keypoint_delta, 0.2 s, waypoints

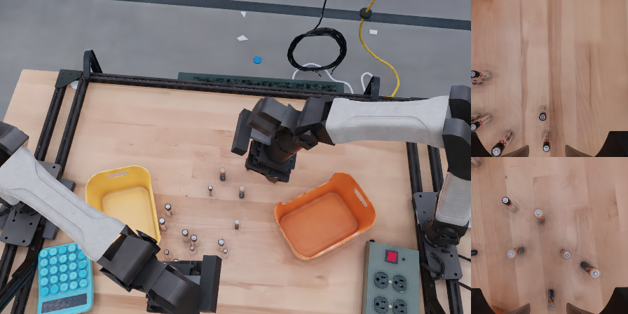R 109 898 406, -36 93 6, 19 1 98, 43. L -107 898 137, 37 93 -4, -10 0 -100, 44. Camera 967, 2 90 44, 100 -2 0

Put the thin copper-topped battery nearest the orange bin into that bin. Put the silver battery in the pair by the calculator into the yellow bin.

R503529503508504495510504504 L496531499493502503493501503
